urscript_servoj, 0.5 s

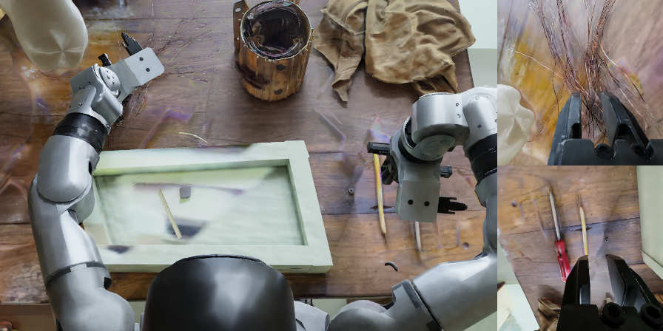R joints -111 -80 109 17 1 -75 63, 235 -226 135, -7 0 -100, 6 100 0, 18. L joints -82 39 -83 57 -34 28 -38, 429 201 21, 44 -4 -90, -78 -51 -36, 19. Camera -3 -7 857, 33 -2 -94, 1 -100 2
servoj([-1.9379, -1.4015, 1.9018, 0.2928, 0.0203, -1.3173, 1.0974]) # right
rq_move(198) # right
servoj([-1.4241, 0.6841, -1.4539, 1.0016, -0.5969, 0.4857, -0.6663]) # left
rq_move(194) # left

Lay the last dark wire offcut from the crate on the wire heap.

rq_move(199) # right
servoj([-1.5912, 0.9513, -1.4421, 0.5461, -0.6336, 0.7578, -0.7110]) # left
rq_move(192) # left
